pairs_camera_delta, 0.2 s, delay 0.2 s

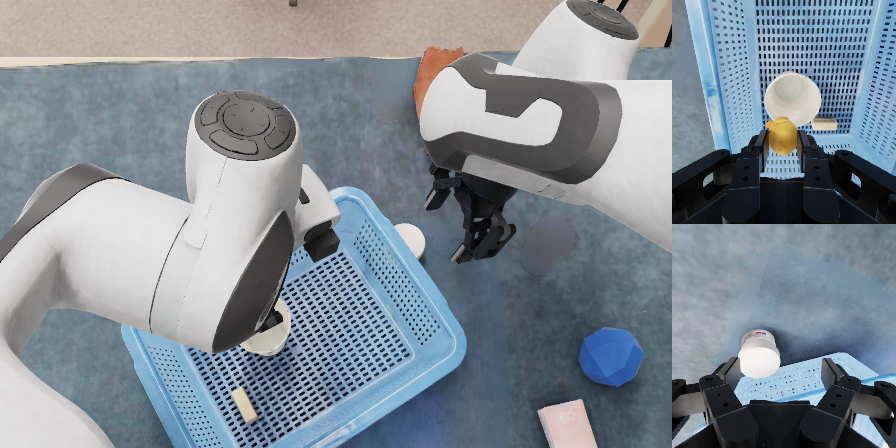R 139 6 837, -28 57 77, 34 81 -47, 72. L -106 84 743, -14 47 87, 52 78 -34, 25. Camera 891, 0 -35 -94

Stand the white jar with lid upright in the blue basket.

R: position x=-27 y=-7 z=+23 rotation rx=+4.5 ry=-8.5 rz=-5.4 grip=+1 | L: position x=+18 y=+16 z=+27 rotation rx=-2.6 ry=+1.1 rz=-0.8 grip=-25
